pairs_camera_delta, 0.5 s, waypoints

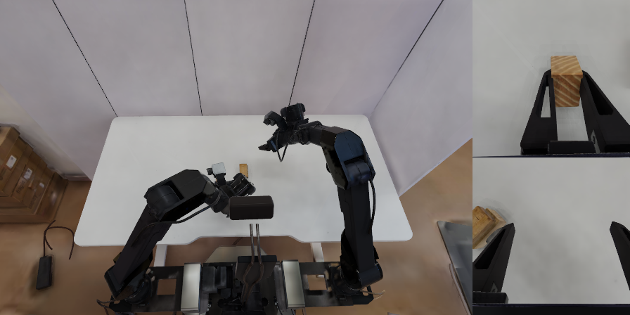R 123 -63 1009, -50 7 86, 68 -59 44, 88. L -61 94 985, -19 -26 95, 97 -21 13, 23. Camera 919, 0 -56 -83

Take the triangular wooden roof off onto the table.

R: position x=+0 y=+0 z=+0 rotation rx=+0.1 ry=-0.4 rz=-0.6 grip=+1 | L: position x=-7 y=+20 z=+26 rotation rx=-0.4 ry=-1.0 rz=-0.1 grip=+30
